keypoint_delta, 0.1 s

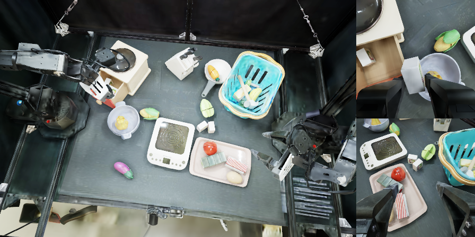R 267 685 182, -67 50 55, 64 1 76, 60. L -231 722 372, 34 93 14, 67 -13 -73, 24. Camera 877, 2 93 36, 100 -2 0

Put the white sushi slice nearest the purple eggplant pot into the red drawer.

R500500500497501497503500504 L472502518493497531522492492
